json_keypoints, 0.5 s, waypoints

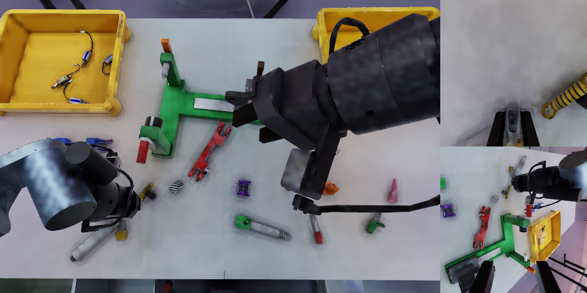R 266 -40 290, -1 68 -74, 16 73 67, 44. L 162 239 13, -13 -1 -99, 9 -100 0, 12. Camera 143 3 602, 29 0 -96, 1 -100 0
{"right": {"points": [266.4, -121.0, 378.1, 260.4, -63.2, 268.3, 270.9, -16.7, 310.8]}, "left": {"points": [177.5, 239.4, 132.3, 163.7, 222.7, 13.2, 160.7, 254.3, 13.3]}}

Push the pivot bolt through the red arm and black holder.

{"right": {"points": [259.7, -129.5, 375.4, 256.7, -67.9, 267.6, 260.6, -22.4, 312.5]}, "left": {"points": [177.6, 239.4, 132.2, 163.2, 228.5, 13.1, 161.3, 248.4, 13.2]}}
